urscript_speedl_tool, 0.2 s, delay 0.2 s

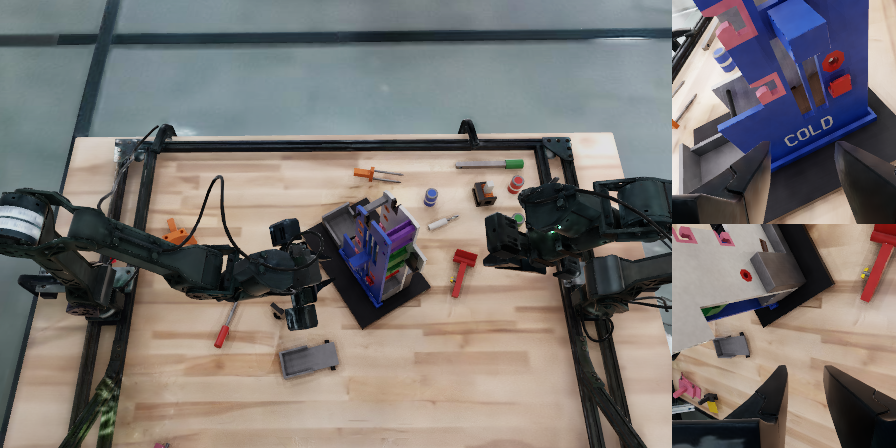R 246 822 321, -58 82 2, 82 58 -3, 19. L -27 921 347, 77 54 34, 20 31 -93, 34. Camera 1041, -1 90 43, 100 1 0

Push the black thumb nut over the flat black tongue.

speedl(in_tool([0.000, 0.000, 0.000, 0.00, 0.00, 0.00]), a=5) # right
rq_move(193) # right
speedl(in_tool([-0.059, -0.002, -0.001, -0.29, -0.22, 0.31]), a=5) # left
rq_move(148) # left
